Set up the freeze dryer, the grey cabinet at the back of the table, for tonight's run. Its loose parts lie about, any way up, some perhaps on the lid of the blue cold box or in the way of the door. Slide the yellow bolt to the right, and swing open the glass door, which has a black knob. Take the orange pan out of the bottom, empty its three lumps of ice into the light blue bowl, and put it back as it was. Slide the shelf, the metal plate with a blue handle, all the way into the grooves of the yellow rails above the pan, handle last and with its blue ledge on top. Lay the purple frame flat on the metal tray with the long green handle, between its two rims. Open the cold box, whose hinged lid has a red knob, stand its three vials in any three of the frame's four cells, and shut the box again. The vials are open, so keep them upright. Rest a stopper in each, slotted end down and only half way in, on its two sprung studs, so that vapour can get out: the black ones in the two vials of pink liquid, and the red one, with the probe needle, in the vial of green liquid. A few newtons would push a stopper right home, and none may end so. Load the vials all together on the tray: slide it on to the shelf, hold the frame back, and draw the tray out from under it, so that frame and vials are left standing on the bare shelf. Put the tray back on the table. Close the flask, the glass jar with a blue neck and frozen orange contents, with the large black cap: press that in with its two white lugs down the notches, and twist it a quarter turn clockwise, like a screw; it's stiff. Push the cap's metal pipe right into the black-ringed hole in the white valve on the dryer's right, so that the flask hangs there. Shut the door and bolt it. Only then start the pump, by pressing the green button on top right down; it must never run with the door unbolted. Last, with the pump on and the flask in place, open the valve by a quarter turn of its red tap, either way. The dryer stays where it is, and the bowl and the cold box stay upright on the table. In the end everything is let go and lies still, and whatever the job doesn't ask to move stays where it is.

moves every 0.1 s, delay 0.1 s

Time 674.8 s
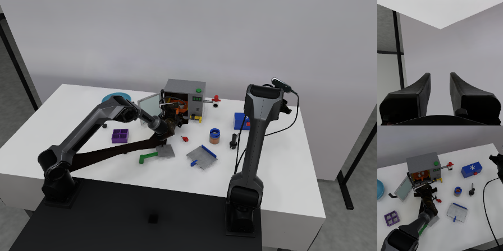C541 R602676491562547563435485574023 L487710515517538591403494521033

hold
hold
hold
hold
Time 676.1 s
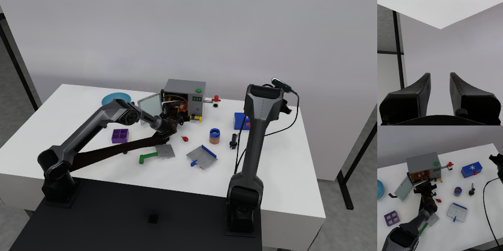C541 R602676491562547563435485574023 L489710522517534592403492521033

L499506508
L499506509
L499506507
L498506504
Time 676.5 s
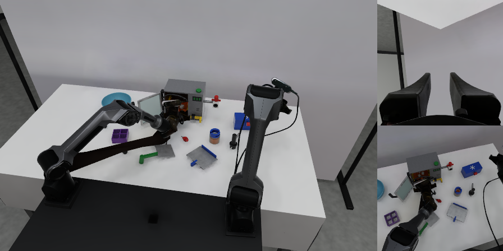C541 R602676491562547563435485574023 L489711524517535592403492521033

L498505502
L499505501
L499505501
L498505501
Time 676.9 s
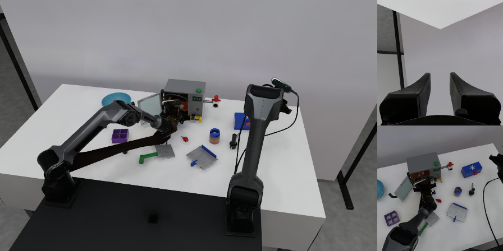C541 R602676491562547563435485574023 L489711524517535592403492521033

L498504501498501500467
L499502501499501500467
L499501500500500500480
L500501499500501500490
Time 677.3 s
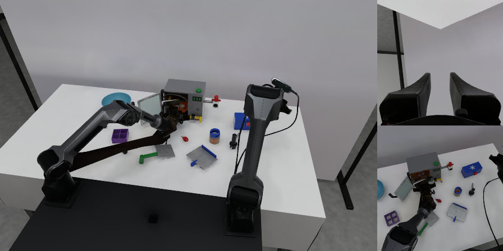C541 R602676491562547563435485574023 L488712525517536592403493521010

L501501499500501501491
L501501499500500500491
hold
hold
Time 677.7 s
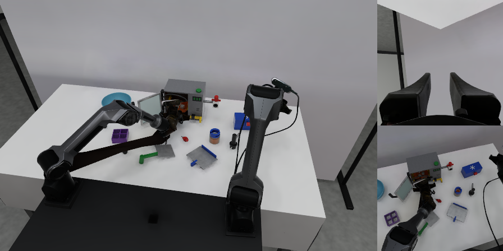C541 R602676491562547563435485574023 L488712525517536592403493521010

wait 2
L498498495
L497496490
L495496478
L495497467
L496497460
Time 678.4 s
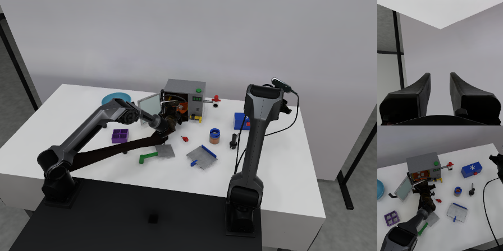C541 R602676491562547563435485574023 L486712520516538591402492521010

L497497458
L496497458
L496497459501501500490
L495495459
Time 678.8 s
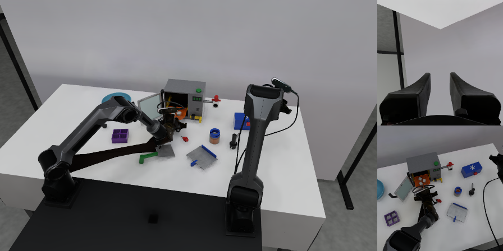C541 R602676491562547563435485574023 L484712507516538591402492521010

L495493459
L492479462
L488465465
L482450471503500498490
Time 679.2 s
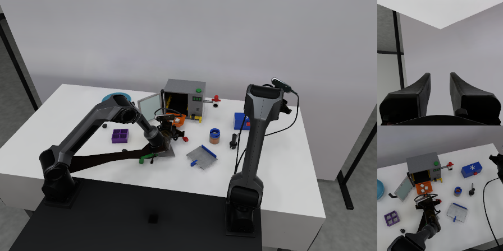C541 R602676491562547563435485574023 L482711493518541590403490523010

L478439476504499497490
L475437477504499497490
L474438477504499497490
L471440479504500498490
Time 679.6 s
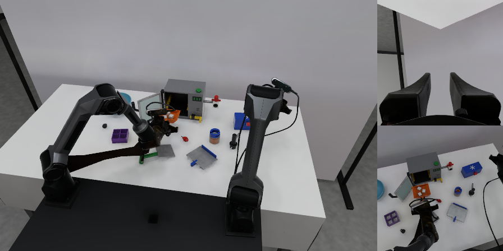C541 R602676491562547563435485574023 L474693485519540590403493523010

L469442482504501499490
L466451493504501500490
L464462502
L468472507
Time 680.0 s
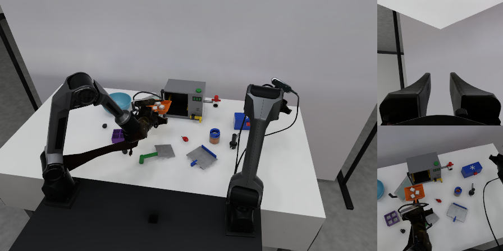C541 R602676491562547563435485574023 L464678481520538590403493524010

L467480515502502500490
L468485521502503500490
L470488523502503500490
L471489525502503499490
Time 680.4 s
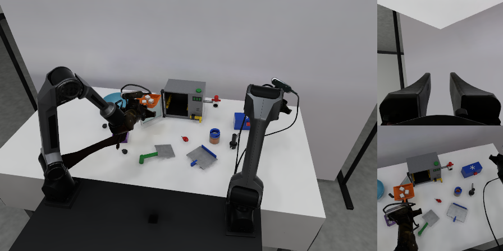C541 R602676491562547563435485574023 L452674486520539590404492525010

L471489526502503499490
L472490525502503499490
L472490525503503499490
L471490526503503499490
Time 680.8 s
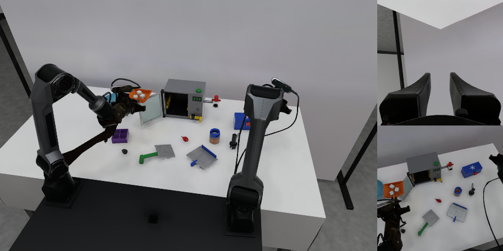C541 R602676491562547563435485574023 L442674495522539589404492527010

L473489525503503499490
L472488525503503499491
L472487527503503499490
L473485528504502498490
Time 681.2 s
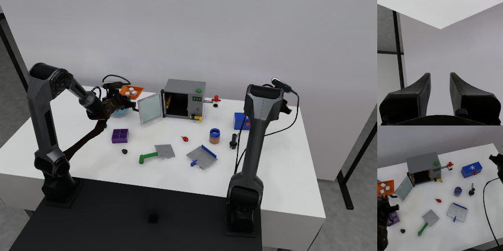C541 R602676491562547563435485574023 L431674502524540588405492530010

L473484529504502498490
L472486530504503499490
L473489528503503499490
L472493528502503499490
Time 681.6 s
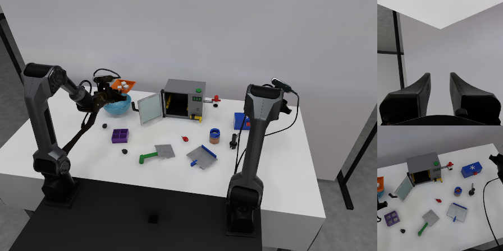C541 R602676491562547563435485574023 L421672511526538589405492531010

L471495529502503499490
L473496527503503499490
L473502526503502500490
L473508524503502500490
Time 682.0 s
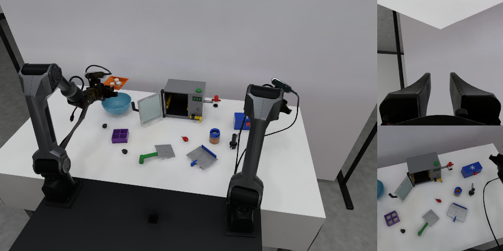C541 R602676491562547563435485574023 L410674519528539588406492533010

L475509523503502499490
L478513520504503498491
L481517518505503498490
L484518516505503498490
